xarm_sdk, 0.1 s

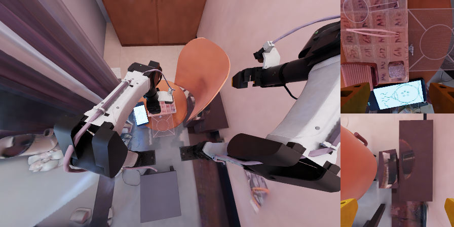R 278 -346 313, 46 1 -89, 1 -100 -1, 94. L 280 42 132, -5 -12 -99, -100 -1 5, 63. Camera 63 15 631, 30 -9 -95, -11 -99 6
right.set_servo_cartesian([277.5, -345.8, 312.6, -179.4, -27.3, 0.5])
right.set_gripper_position(847)
left.set_servo_cartesian([279.8, 41.8, 131.5, 177.1, -6.6, -88.9])
left.set_gripper_position(572)

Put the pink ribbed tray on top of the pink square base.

right.set_servo_cartesian([277.6, -345.8, 312.8, -179.5, -27.3, 0.5])
right.set_gripper_position(850)
left.set_servo_cartesian([282.1, 39.7, 145.8, 179.8, -6.8, -89.6])
left.set_gripper_position(583)
